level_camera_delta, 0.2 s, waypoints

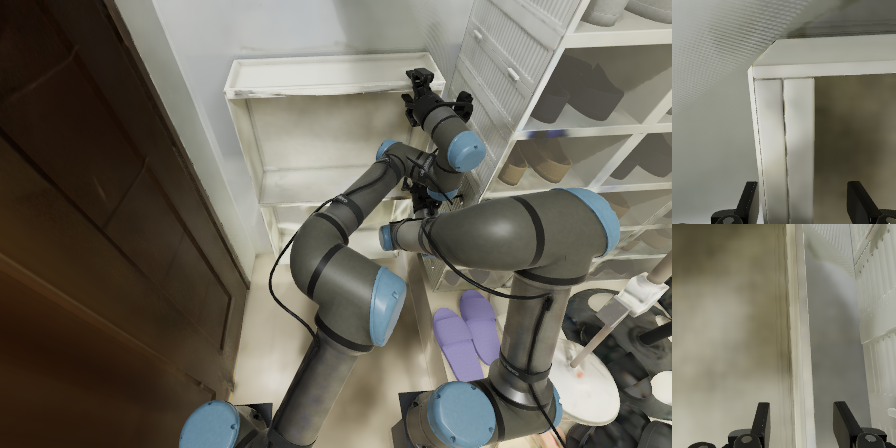R 275 703 826, -4 -36 93, 100 2 5, 45. L 189 417 818, -26 0 97, -3 100 -1, 61. Camera 1190, -1 78 63, 100 2 0

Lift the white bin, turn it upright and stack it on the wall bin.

R503500463500500500501 L502497463500500500499
